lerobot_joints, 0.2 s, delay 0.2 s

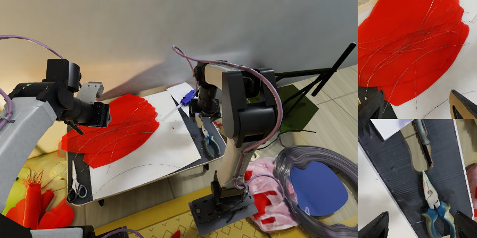R joints -10 98 68 -59 0 10, 297 -260 79, 1 0 -100, -33 -94 -1, 63. L joints -17 81 73 -54 5 6, 323 100 207, 42 -21 -88, -41 -91 3, 63. Camera -110 -15 693, 57 -20 -80, -33 -94 1
{"right_j1.pos": -9.9, "right_j2.pos": 98.5, "right_j3.pos": 67.6, "right_j4.pos": -58.7, "right_j5.pos": -0.1, "right_j6.pos": 9.7, "right_grip.pos": 70, "left_j1.pos": -16.7, "left_j2.pos": 80.8, "left_j3.pos": 72.9, "left_j4.pos": -54.4, "left_j5.pos": 4.8, "left_j6.pos": 6.0, "left_grip.pos": 70}

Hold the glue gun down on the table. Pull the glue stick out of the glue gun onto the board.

{"right_j1.pos": -7.2, "right_j2.pos": 106.0, "right_j3.pos": 77.7, "right_j4.pos": -60.2, "right_j5.pos": 0.9, "right_j6.pos": 23.3, "right_grip.pos": 70, "left_j1.pos": -23.0, "left_j2.pos": 88.0, "left_j3.pos": 72.2, "left_j4.pos": -45.7, "left_j5.pos": 4.7, "left_j6.pos": 6.6, "left_grip.pos": 59}
